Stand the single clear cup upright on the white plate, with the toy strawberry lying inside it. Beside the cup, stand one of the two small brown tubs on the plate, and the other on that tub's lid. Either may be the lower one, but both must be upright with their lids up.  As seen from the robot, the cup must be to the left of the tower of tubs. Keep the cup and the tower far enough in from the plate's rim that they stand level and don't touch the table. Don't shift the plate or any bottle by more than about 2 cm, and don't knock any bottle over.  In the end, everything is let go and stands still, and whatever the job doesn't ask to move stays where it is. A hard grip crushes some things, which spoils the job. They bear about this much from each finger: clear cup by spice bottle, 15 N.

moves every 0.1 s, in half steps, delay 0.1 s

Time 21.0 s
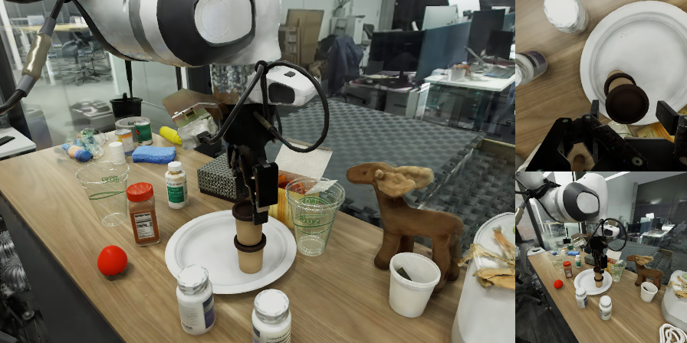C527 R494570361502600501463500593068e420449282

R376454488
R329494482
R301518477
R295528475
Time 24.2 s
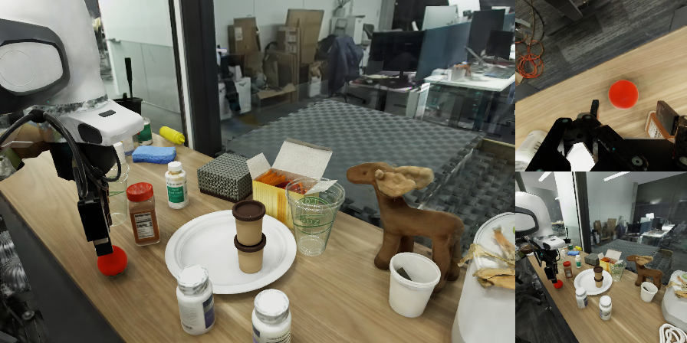C527 R439585357500600499463501593068e403440278

R500550502
R500528504
R502512506
R502502506
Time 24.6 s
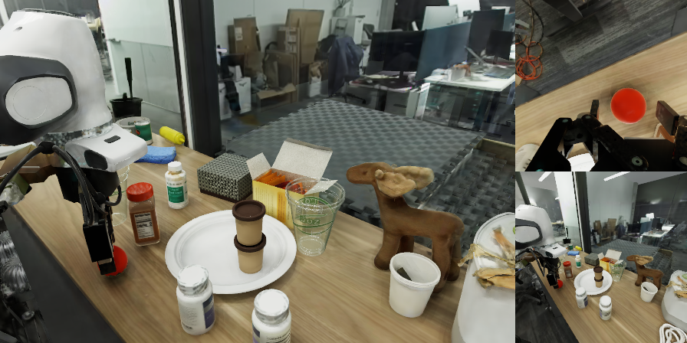C527 R439592356500600499463501593068e407443282

R502498504
hold
hold
hold
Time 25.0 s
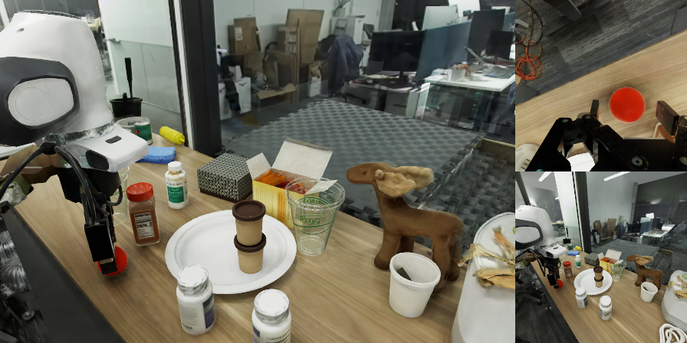C527 R439592357500600499463501593068e407443283

hold
hold
hold
hold
R498500498500498500460
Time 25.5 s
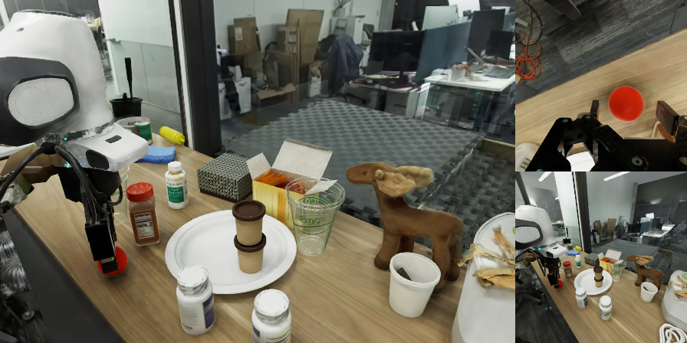C527 R439592357500600500464500593068e407443283

R498500498500498500460
R498500498500500500460
R498500498500500500460
R500478498500500500460
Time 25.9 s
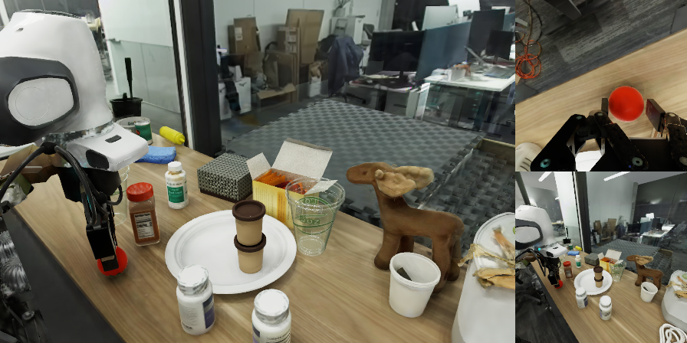C527 R439592357500600500463500593043e407443282

R500456498500500500460
R496404504500502500461
R492356508498502500461
R479322531498506502490
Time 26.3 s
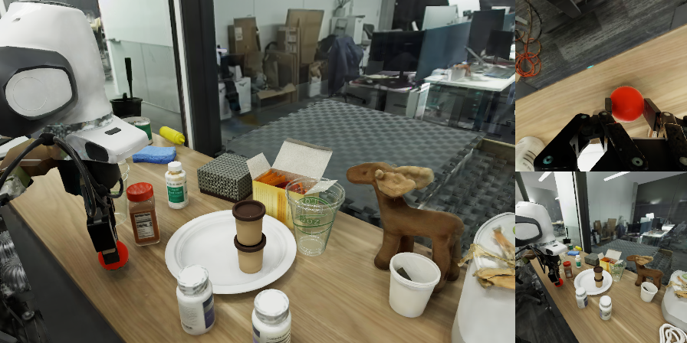C527 R440588358501600500463500593039e405442280

R465306554500508504490
R444340596500510504490
R428382627500510506490
R423438645498510508490
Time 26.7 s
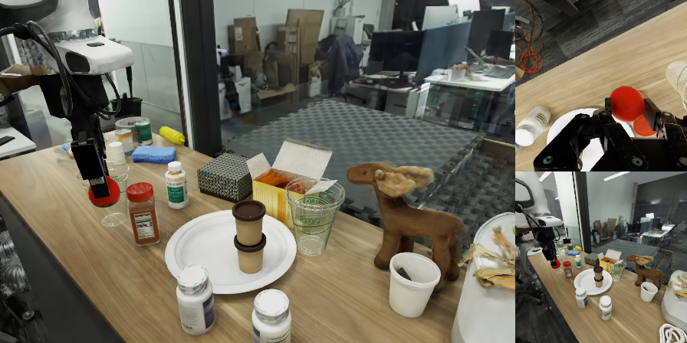C527 R436560369504600502467500594039e397438272

R427478651496510508490
R444508634494508508490
R461524616494506508490
R478534579494504506490
